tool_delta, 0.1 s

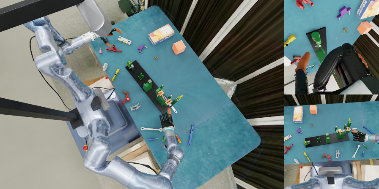R 170 896 122, 39 -21 90, 14 98 16, 20, tips -35 95 112, -58 113 138, -43 77 79, -57 76 66, -73 78 56. L -187 851 596, 71 63 -32, 67 -47 57, 101, tips 20 67 139, 30 160 140, 30 83 80, 44 81 69, 59 84 56. Camera 1051, 0 97 24, 100 0 0

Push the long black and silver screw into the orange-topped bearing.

R502494495498513512506t500500500i500500500 L500500500500500500501i500500500
